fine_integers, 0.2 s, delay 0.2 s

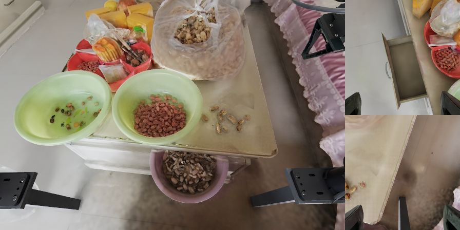R 234 -349 210, 31 5 -95, 23 -97 2, 75. L 338 435 282, 63 -17 -76, -33 -94 -5, 76. Camera -68 -20 437, 53 -2 -85, -2 -100 1
23378,-34926,21009,-30682,-3606,-4970,7530,33805,43525,28217,28422,-5056,10635,7556

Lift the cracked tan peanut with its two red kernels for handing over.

21794,-29865,16959,-30822,-5035,-3784,6399,36631,40425,28002,26306,-8431,12861,6507
